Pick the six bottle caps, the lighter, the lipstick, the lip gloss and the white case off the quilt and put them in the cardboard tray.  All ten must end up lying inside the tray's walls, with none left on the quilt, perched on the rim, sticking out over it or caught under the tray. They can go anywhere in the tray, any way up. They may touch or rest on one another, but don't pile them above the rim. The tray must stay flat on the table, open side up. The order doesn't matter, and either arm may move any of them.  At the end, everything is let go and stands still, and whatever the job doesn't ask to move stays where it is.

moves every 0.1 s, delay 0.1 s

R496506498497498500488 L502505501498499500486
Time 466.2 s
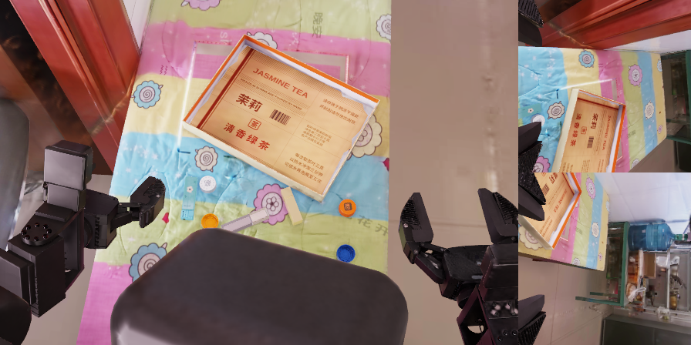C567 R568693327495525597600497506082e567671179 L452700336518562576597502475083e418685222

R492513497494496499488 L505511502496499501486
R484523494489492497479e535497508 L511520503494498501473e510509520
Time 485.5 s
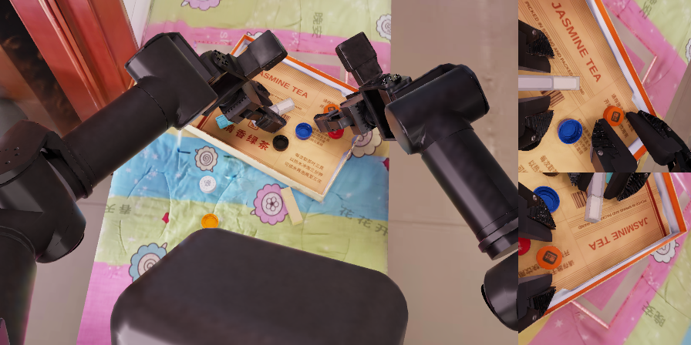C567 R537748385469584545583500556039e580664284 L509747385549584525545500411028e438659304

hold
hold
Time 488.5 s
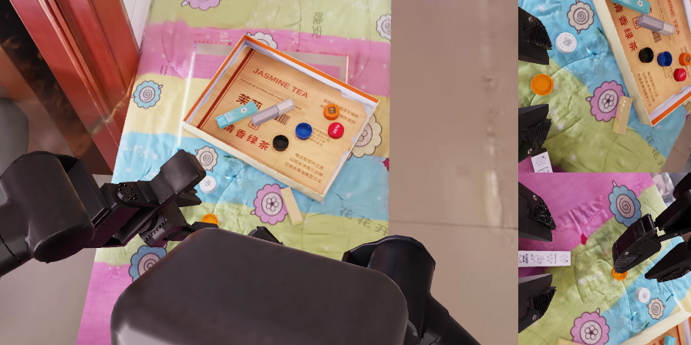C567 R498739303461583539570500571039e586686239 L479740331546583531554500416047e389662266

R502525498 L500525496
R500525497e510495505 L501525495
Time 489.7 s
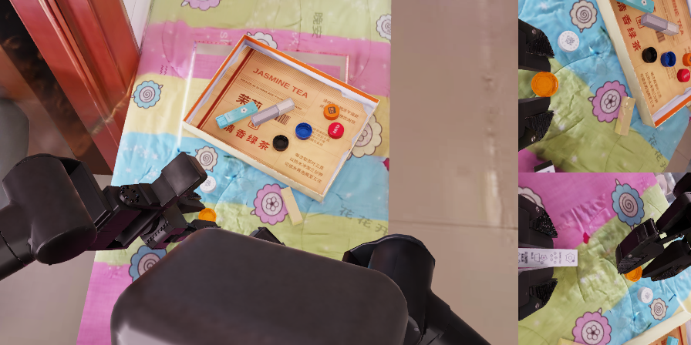C567 R498738303461584538570500572022e587685241 L480739330546583531555500416030e389662266

R499501498e502498503
hold
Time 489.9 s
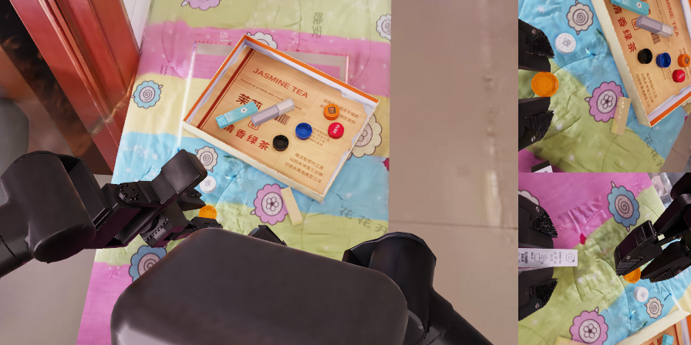C567 R498738302460584538570500572022e587685241 L480739330546584531555500416030e389662266

hold
hold
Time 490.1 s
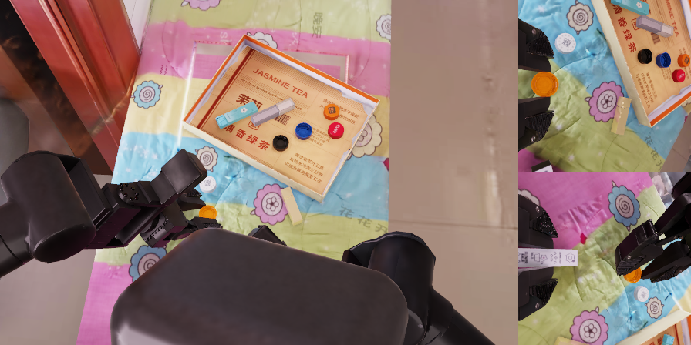C567 R498738302461584538570500572022e587685241 L479739330546584530555500416030e389662266

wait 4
R503491506 L501495503
R505483512500498500490 L502490507500499500490
R515480538502496500490e516483537 L508486522500495499490
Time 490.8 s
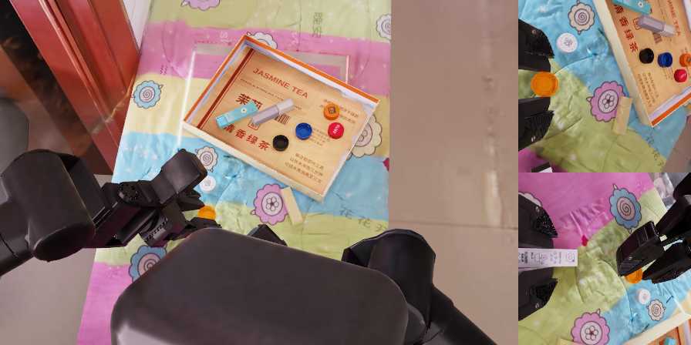C567 R499736303460584536568501573022e588684245 L479738330545584530555500417030e390662267

R523482554501494500490e529469553 L513487533501493499490
R534490570503492498490 L517490545501489499490
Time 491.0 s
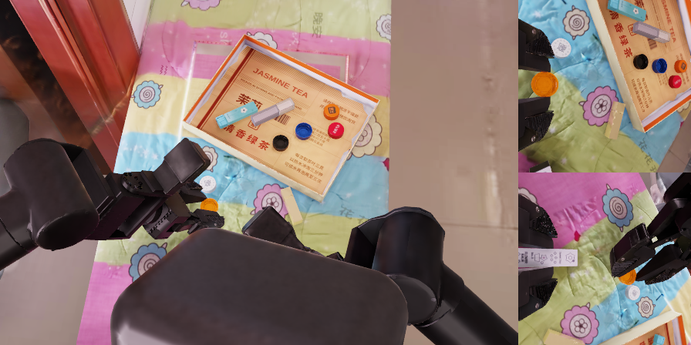C567 R503732313457584534565502576022e593679253 L482736336544584532559500419030e394665270

R532494570502489499490 L519493551501485500490
R534498570501489498490 L521495554501483499490
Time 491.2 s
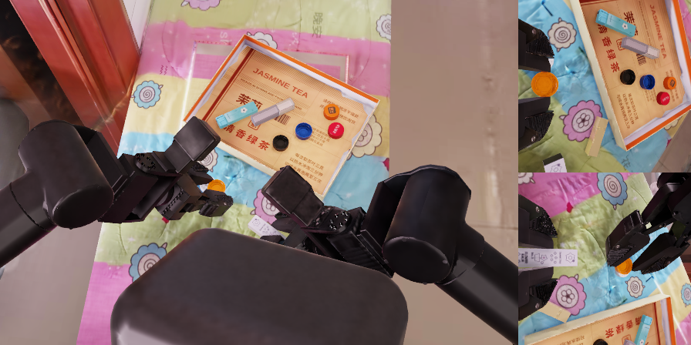C567 R507731322454583532560502580022e597672261 L484735343541584535565501424030e399668273

R534499569501489498490 L522496553500483498490
R533500566501489498490 L519501549500484499490
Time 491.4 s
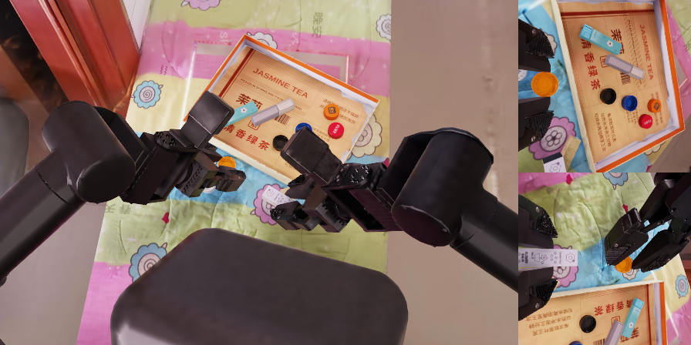C567 R514730339451583527550502586021e602661271 L489735356535584542576501435030e411674279

R533501564501490498490 L519503547500485499490
R526510549501493498490 L514515536500488499490
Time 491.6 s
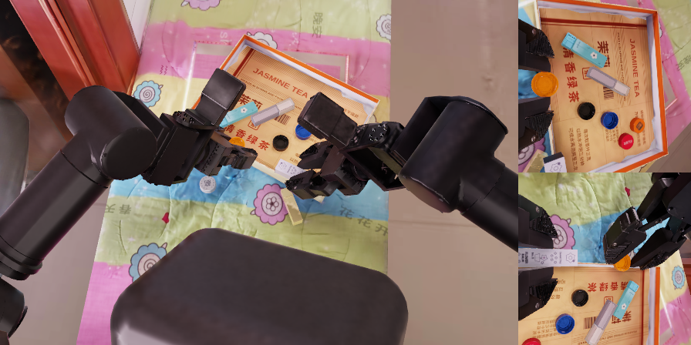C567 R520730351450583523543501590021e602656277 L493736365531584545582500443030e420676282

R519518535501495499490 L510523527500491499490
R510533516499496499490 L504527512500494501490
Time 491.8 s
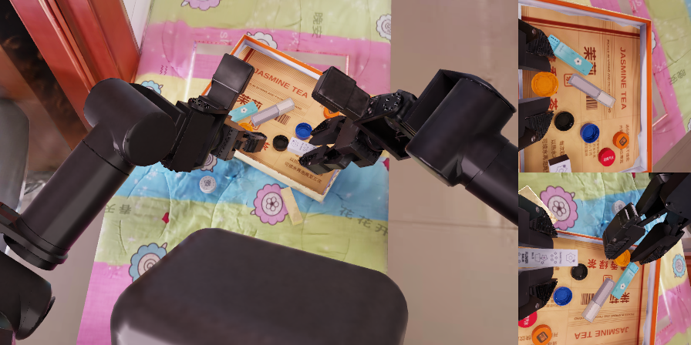C567 R524733359449583521539500592022e600654280 L495740372528583547586500449030e426676284

R507540509500497499490 L504524504500496500490
R503534501e487515498 L502518501
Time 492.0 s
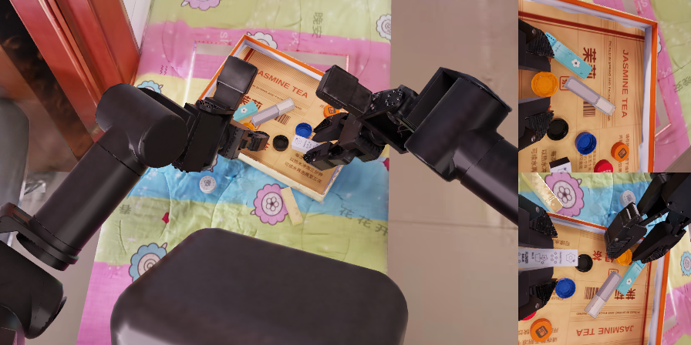C567 R525740361449583521537499593022e597656281 L496744373527583549588500452030e428677284

R503526497e491513496 L500514498
R500513499499500501514 L501507499500500500514
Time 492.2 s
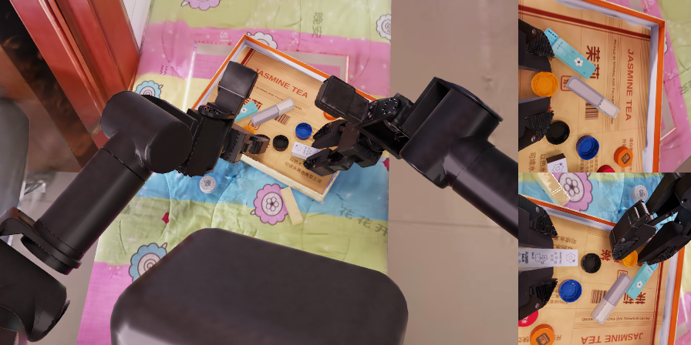C567 R525746361449584520536500593022e595658281 L496747373526583548588500452030e428678284

R500506500500500500511 L501504499500500500513
R502502501500501500509 L501502500500500500510
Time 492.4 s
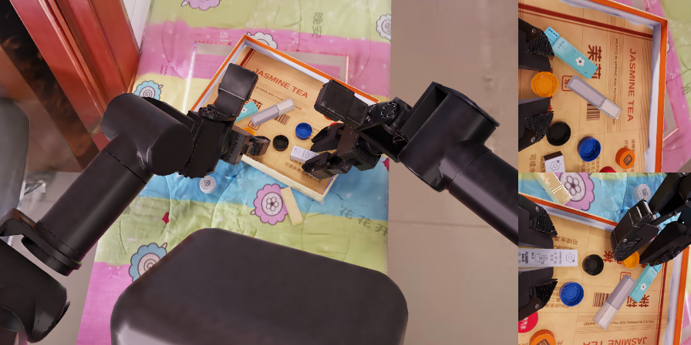C567 R525747361449584520536500593029e595659280 L496748373526583548588500452037e428678284

hold
hold
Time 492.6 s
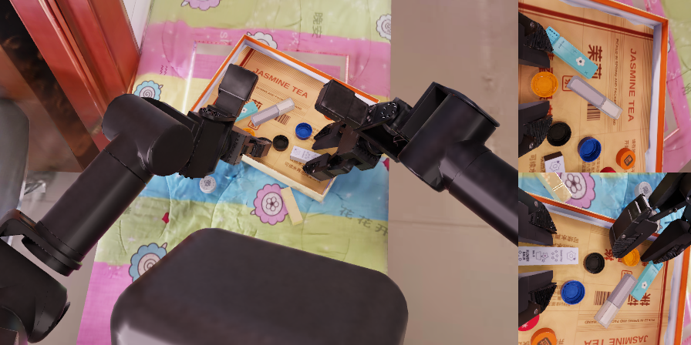C567 R525747361449584520537500593031e595659280 L496748373526584548588500452040e428678284

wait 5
R500490499500501500500 L500490499500502500500
R500480499500503500500 L500480499
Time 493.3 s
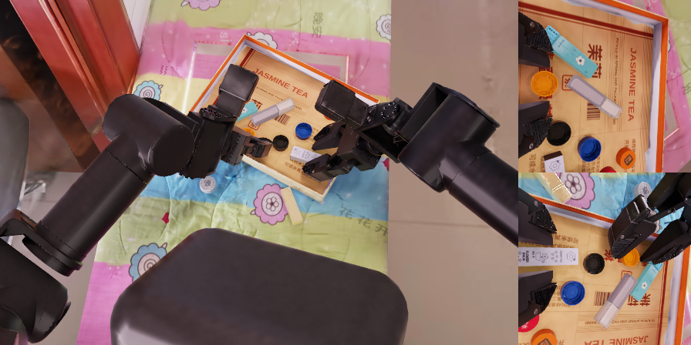C567 R525747360449584520538501593031e595658280 L496748372527584548587500451040e428677284

R496471490501513500500 L493472493500510500500
R492468480501523500500 L485470485501517500500
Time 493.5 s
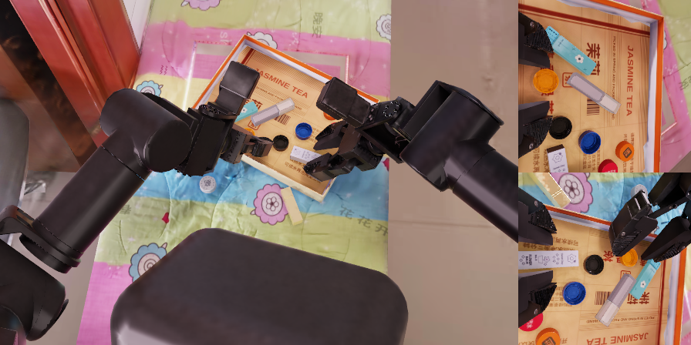C567 R526741360452584525546500589031e598659278 L496742370531584545584499446040e424676285

R486480465500528501500 L473480473501526501505
R489490475501518501500 L483492480500518501505
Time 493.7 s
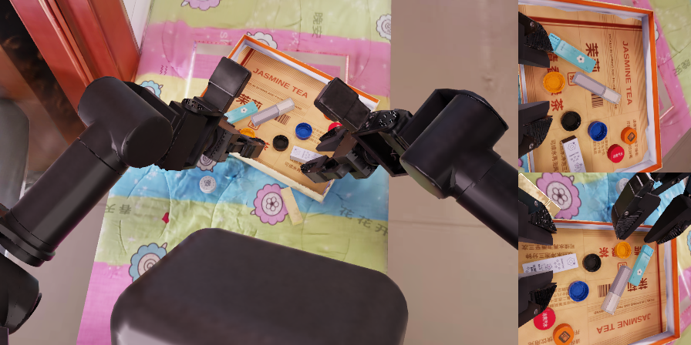C567 R524737354459584535564499577031e599663273 L493737365539583540573498432041e416672285

R489496470500522501500 L476500477501520503500
R490496467501531500500 L479499467501527500505
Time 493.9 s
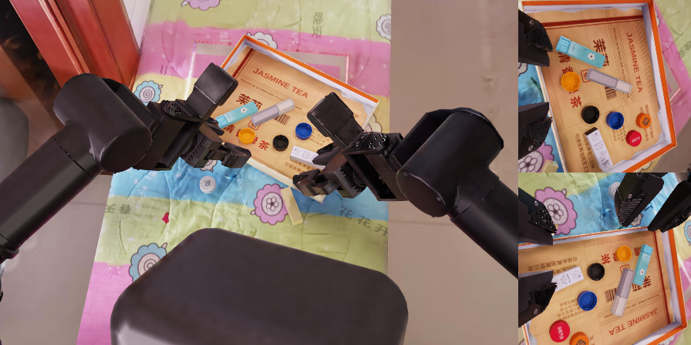C567 R524736350464584541573498568031e595670266 L490737361544583534564498423044e406666285

R483500451499535502500e441564431 L464503464501529502500
R489505457499529502500e452547437 L474507470500521502500
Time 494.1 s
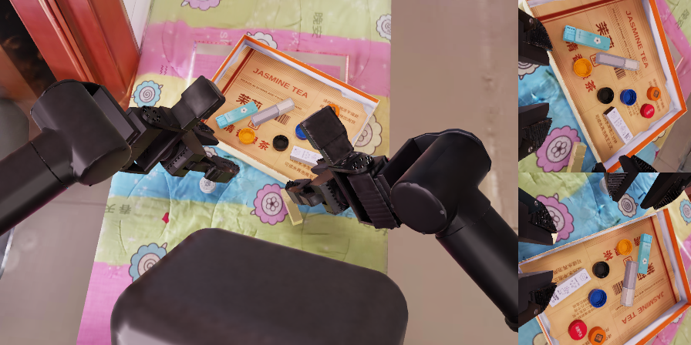C567 R520736342474584548586498551031e587680257 L483737354550583525546499411046e398660283

R492509463499521502500e469527450 L480510477500513502500
R497507481499510501500 L491506487500506500500
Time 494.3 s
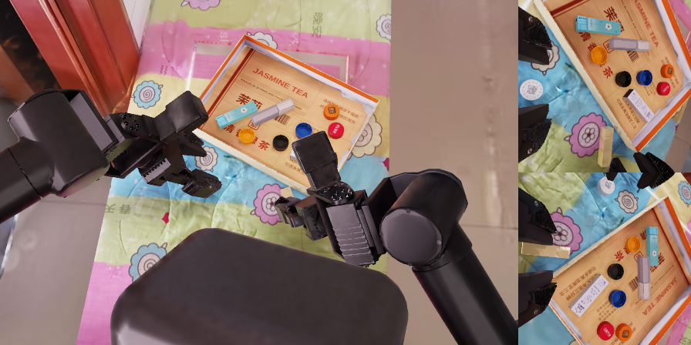C567 R519738335482584551593499536031e580686248 L479739349551583520537500407047e393657281

R496501494 L495503496
R500497502
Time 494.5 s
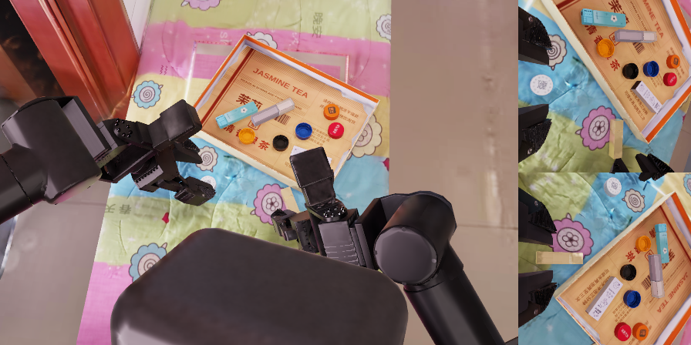C567 R518739333482584551594500534031e579687245 L478739348552583520536500407047e392656280

R499498501
R499498501
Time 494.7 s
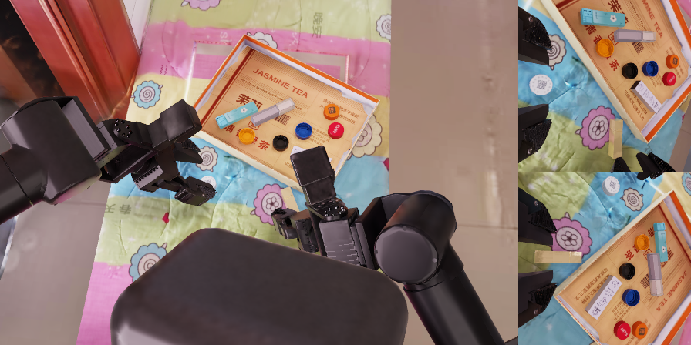C567 R518739333482584551594500534031e578688245 L478739348552583519536500407047e392656280

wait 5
R500509500 L500509499
R499518500 L500518499
R501525498 L500524498
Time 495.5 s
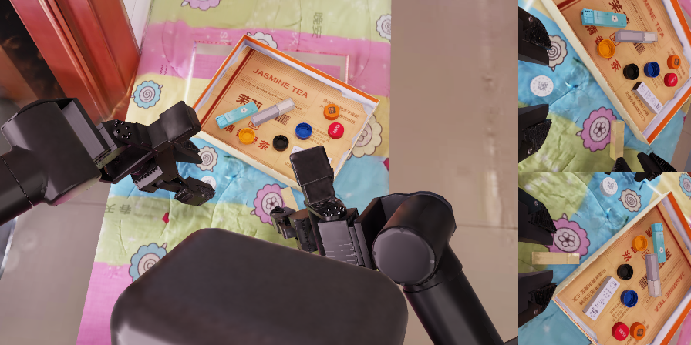C567 R517741334482583552594500533031e579687244 L478743349551583520536500407047e393657280

R501526497 L501523498
R502520497 L501516499
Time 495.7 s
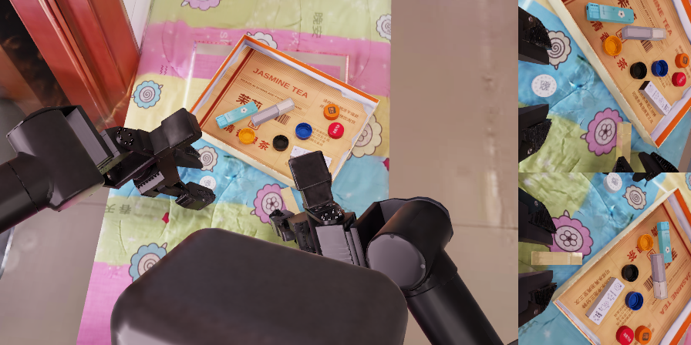C567 R517745334481583552594500533031e580687244 L478747349551583520536500407047e394659280

R501514497 L501510499
R501508498500501500475 L501504500500500500469
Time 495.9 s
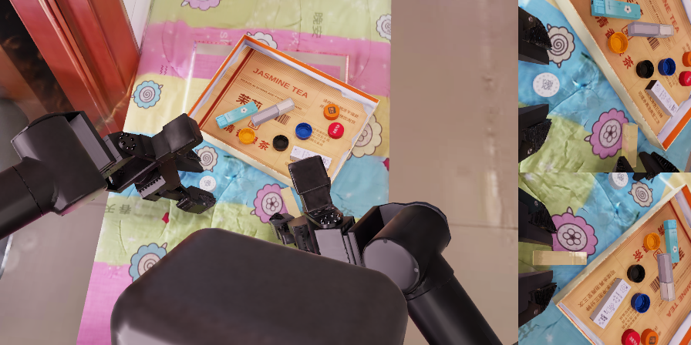C567 R517748334481584552594500534031e581687244 L478749348551584520536500407047e395659280

R502505498500501500475 L501502499500500500469
R502495498499500500481e504498502 L502492500500500500475
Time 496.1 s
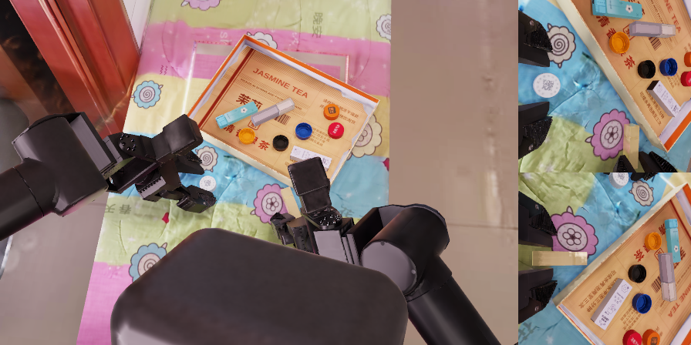C567 R517748334482583552594500533017e581687243 L478750348551584520536500407029e395660280

R501486498499500500489e503498505 L501484500500500500488
R502474503501500499489 L501471503501500500488
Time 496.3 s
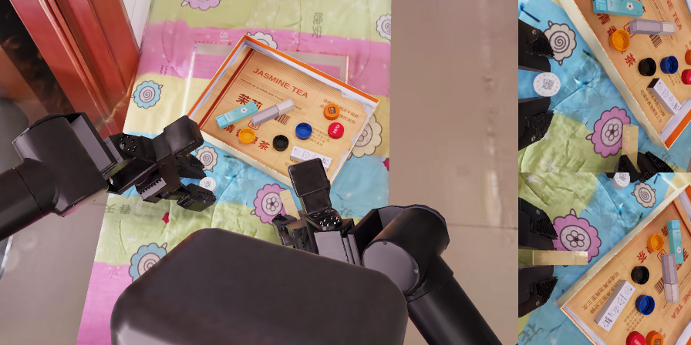C567 R517746332481584551594501533017e581687244 L478748347551584519535499406029e394659280

R502468503501500499489 L501465504501499500488
R500478503 L502476504
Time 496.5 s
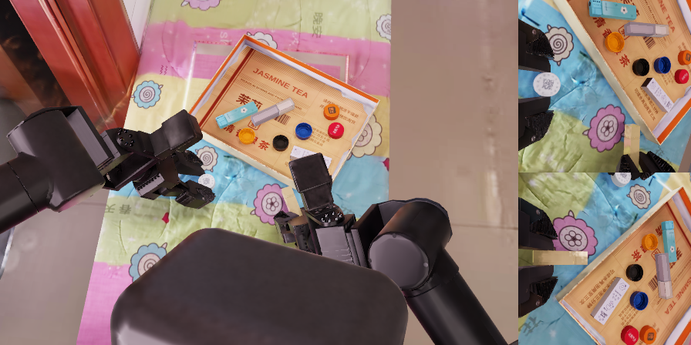C567 R517740332482584551594500533017e580687245 L478741347551584519536499407029e393657280

R501491504 L501490504
L500498501
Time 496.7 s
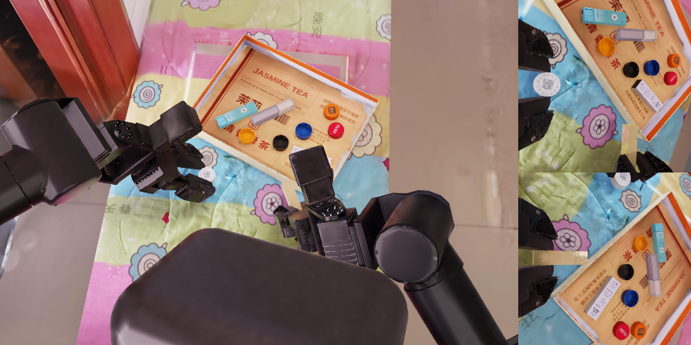C567 R517738333482584551594500533017e579687245 L478739348551584519536500407029e392656280

hold
L500498501
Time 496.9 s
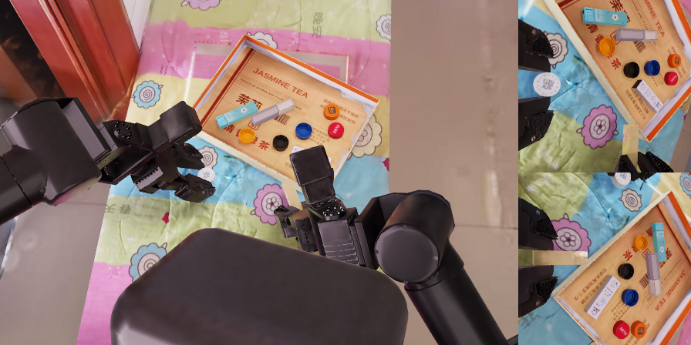C567 R517738333482584551594500533017e579687246 L478739348551584520536500407029e392656280

L500498502
L500499502
L501499501
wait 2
R501495505 L503496508500497500490
R502490511501499500490 L505493515500494500490
R505489529502498501490e512488528 L509492529501487499490
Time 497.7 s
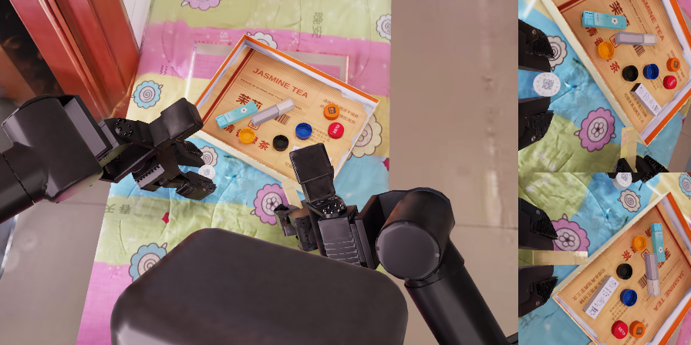C567 R518736335482584552594500534017e580686248 L479738351550584522540500408029e394657282

R507491541502496501490e516482539 L510495539500480500490
R513494555503495499490 L513497543500472499490
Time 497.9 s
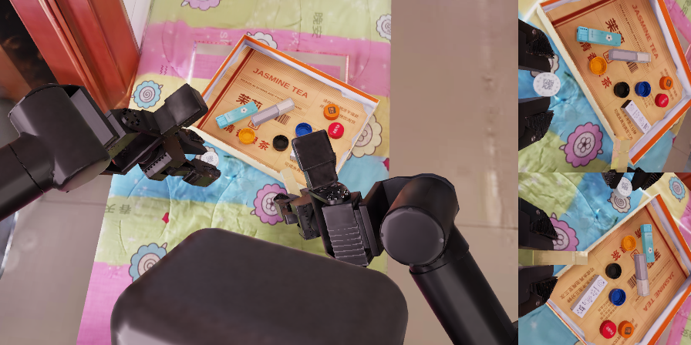C567 R519734343479583552593501536017e582683254 L480737359546584529553501415029e399660284

R511496558503494500490 L515498545500467499490
R513498560503493500490 L515500541499466498490
